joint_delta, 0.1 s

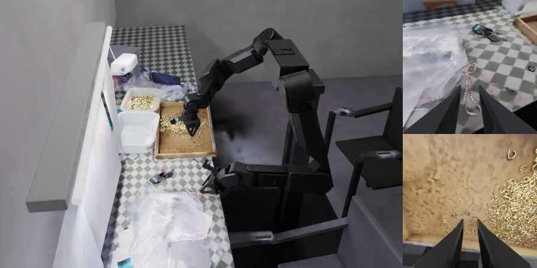R joints -42 35 74 -104 -55 -54 84, 365 -164 35, -1 0 -100, 18 -98 0, 25. L joints -14 -20 3 110 22 -16 -45, 349 242 36, 72 -26 -65, -34 -94 0, 33. Camera 503 1569 1216, -9 -82 -56, -99 11 0

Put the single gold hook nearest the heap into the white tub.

R505483503512499454490499 L524504485467489500510501
